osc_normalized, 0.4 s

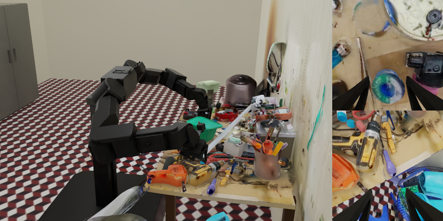R 542 -420 162, 35 38 -86, 86 -48 14, 53. L 543 301 37, 28 1 -96, -19 -98 -6, 57. Base. Camera 613 -1667 818, -15 93 -34, 99 16 0

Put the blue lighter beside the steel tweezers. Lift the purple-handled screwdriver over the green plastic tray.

[-0.004, -0.010, -0.018, -0.017, -0.009, 0.033, -0.08, -0.009, -0.019, 0.083, 0.012, 0.031, -0.046, -0.26, 0.000, 0.000, 0.000]
